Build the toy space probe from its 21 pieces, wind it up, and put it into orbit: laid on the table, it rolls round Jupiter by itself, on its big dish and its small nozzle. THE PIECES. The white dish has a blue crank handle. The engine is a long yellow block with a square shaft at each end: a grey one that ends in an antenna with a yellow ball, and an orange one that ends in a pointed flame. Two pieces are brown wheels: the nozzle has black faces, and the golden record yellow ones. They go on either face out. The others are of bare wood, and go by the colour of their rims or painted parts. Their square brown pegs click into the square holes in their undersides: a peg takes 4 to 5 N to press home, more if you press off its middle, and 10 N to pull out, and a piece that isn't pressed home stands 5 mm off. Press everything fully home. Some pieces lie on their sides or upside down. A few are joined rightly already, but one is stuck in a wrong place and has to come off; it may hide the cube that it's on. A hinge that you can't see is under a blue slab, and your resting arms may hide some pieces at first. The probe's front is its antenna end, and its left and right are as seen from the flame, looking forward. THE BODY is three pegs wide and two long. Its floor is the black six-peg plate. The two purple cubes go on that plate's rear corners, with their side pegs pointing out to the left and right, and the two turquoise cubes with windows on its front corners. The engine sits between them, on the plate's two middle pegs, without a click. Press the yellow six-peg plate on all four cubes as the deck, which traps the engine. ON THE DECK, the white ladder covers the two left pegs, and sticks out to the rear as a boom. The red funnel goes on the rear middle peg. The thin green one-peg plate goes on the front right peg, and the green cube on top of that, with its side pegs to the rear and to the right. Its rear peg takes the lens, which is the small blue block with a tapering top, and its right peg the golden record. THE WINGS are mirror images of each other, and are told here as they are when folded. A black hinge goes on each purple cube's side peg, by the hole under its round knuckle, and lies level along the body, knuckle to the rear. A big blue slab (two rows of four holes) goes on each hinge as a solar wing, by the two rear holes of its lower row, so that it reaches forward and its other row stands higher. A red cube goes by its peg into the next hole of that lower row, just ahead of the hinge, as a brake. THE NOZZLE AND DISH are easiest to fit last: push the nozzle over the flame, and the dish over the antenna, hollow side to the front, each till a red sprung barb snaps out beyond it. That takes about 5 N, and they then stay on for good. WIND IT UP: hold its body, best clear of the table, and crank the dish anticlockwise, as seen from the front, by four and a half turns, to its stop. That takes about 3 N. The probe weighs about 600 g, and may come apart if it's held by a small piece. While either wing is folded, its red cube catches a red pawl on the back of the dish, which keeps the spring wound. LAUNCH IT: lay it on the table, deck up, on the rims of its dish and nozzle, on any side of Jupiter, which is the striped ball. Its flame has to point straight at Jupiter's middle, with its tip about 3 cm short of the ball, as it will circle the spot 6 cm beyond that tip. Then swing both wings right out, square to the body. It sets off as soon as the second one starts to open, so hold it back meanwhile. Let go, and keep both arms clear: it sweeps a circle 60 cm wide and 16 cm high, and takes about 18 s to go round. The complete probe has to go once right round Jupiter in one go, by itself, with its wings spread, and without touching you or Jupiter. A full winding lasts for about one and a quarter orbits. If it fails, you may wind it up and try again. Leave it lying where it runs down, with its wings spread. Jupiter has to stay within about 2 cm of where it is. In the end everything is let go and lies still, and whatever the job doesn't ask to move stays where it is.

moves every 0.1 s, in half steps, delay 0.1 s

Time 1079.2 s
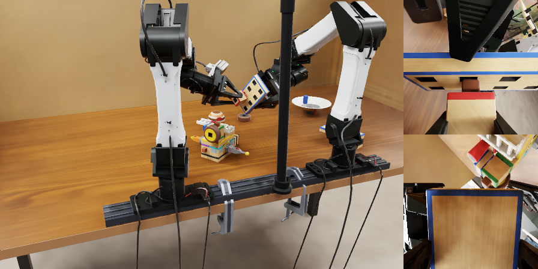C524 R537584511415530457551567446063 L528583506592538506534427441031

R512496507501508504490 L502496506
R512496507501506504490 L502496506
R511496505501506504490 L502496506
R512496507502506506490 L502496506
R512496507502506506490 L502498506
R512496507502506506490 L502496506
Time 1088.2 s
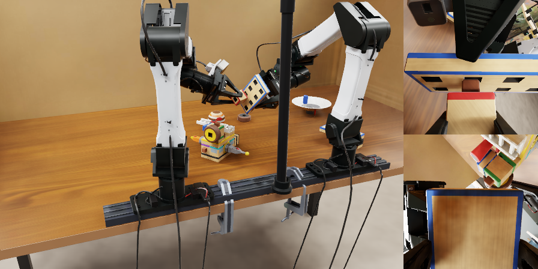C524 R537584511413529460548568444063 L528583507592539506535427441031

R500522486498498489490 L503496498
R497518492503498493490 L502496496
R500520490500498490490 L502496496
R508526487497498485490 L502496496
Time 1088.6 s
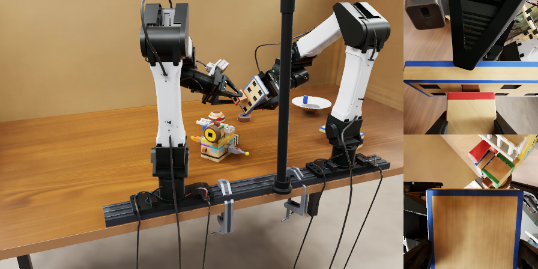C524 R536584511414529459549568445063 L528583507592539506534427441031

R510528486497498485490 L502496496
R505516489499500491490 L502496496
R501502494499500498490 L502496496
R501504494 L502496496
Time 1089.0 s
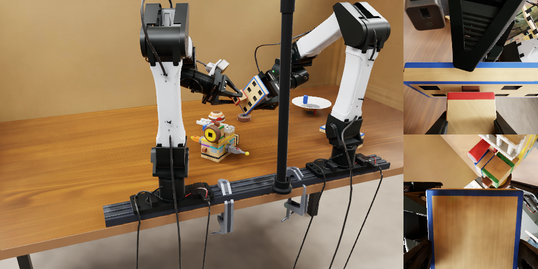C524 R536584510414529458549567445063 L528583507592539506534427441031

R502504492 L501498497
R502504492 L501498497
R502504492 L501498497
R502504492 L501496497
R502504492 L501498497
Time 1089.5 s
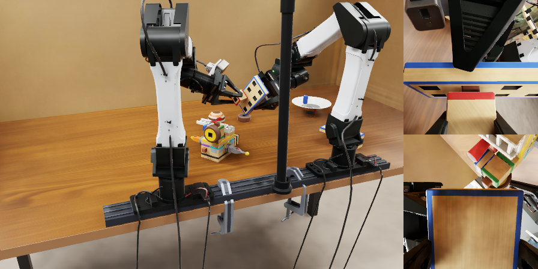C524 R536584510414529458549567444063 L529582507592538506534427441031

R501506494
R501506494
R501506494
R501506494
R501506494
R501506494
R501506494
R501506494
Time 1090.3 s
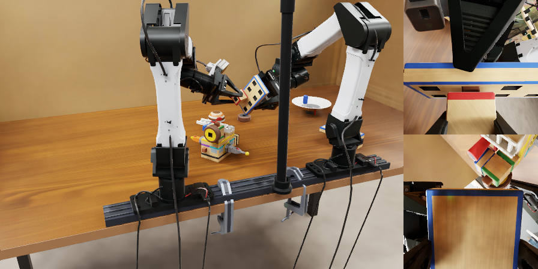C524 R536584510414529459549567444063 L529582507592538505534427441031

R501506497
R501506497
R501506497
R501506497 L503500501499502498490
R501506497 L506500501
R500504493 L509494503501502494490
